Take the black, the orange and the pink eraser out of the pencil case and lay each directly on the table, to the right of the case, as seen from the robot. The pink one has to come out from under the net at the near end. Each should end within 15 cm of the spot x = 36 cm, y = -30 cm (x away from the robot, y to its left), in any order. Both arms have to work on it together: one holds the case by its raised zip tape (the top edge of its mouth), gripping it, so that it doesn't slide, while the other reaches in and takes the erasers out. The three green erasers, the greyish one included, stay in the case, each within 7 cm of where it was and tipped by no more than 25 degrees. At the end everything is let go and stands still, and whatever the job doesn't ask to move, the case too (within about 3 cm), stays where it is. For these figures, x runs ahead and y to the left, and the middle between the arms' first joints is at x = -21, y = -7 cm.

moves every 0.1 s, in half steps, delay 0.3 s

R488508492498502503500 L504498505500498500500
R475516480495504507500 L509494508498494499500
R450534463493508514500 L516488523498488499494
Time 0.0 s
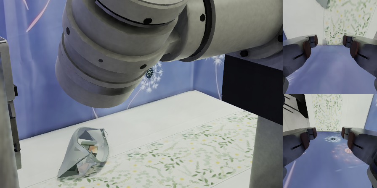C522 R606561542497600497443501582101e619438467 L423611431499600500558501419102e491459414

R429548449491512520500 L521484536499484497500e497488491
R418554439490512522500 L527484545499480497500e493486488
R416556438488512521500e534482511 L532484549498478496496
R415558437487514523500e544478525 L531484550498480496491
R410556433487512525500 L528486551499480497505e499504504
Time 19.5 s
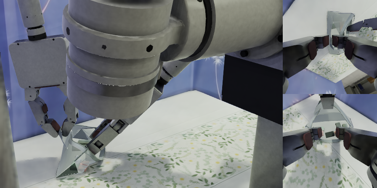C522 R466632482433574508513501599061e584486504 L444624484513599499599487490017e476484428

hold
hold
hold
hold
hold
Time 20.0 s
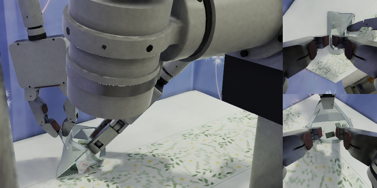C522 R466632482433574508513502599061e584486504 L444624484513599499599487490017e476484428

hold
hold
hold
hold
hold
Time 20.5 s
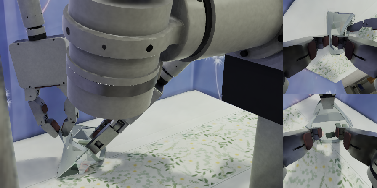C522 R466632482433574508513501599061e584486504 L444624484513599499599487490017e476484428

hold
hold
hold
hold
hold
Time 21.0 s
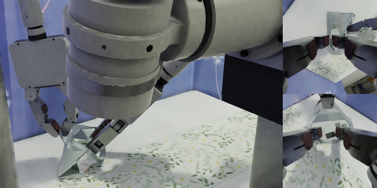C522 R466632482433574508513501599061e584486504 L444624484513599499599487490017e476484428

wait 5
R500502500498500499495
R497502501498500499495
R494500501
R496502499
R496502499e504516519
R496502499500498500496e503518524
R498504499498500499493
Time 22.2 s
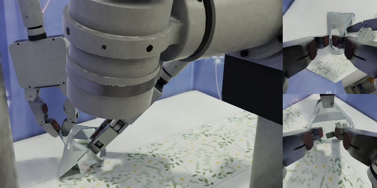C522 R466632482433574507514502599055e584487505 L444624484513599499599487490017e476484428

R497502501
R494500501e503514517
R494502501e504520522
R497504498
R496502499
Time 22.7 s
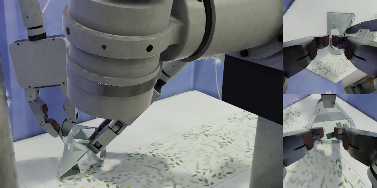C522 R465633482434574507512502599048e584489507 L444624484513599499599487490017e476484428

hold
R497502501500500500494e503516517
R496502499e505520521
R497504498
R497502498
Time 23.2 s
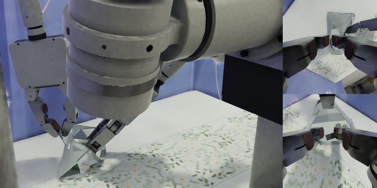C522 R464633482434574507512501599043e584491509 L444624484513599499599487490017e476484428

R496502499
R494502501e504516515
R496502499e505520521
R497502498497500501500
R497502501500498500496
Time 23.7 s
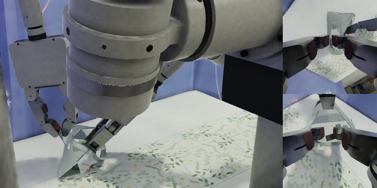C522 R463633482434574507512501599042e584494512 L444624484513599499599487490017e476484428

R496502502500498500494
R494502501
R494502501
R496502499e503518514
R496502499e505522518
